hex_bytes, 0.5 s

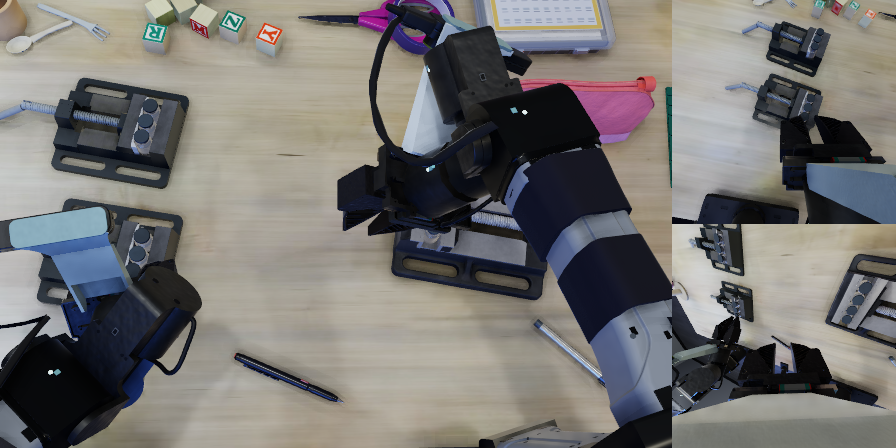R 76 688 253, -48 88 2, 88 48 1, 31. L -177 778 219, -12 71 70, 98 -3 20, 31. Camera 859, 7 94 34, 100 -7 0

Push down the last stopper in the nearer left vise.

800800800800800800AC182072881985783D740AB6
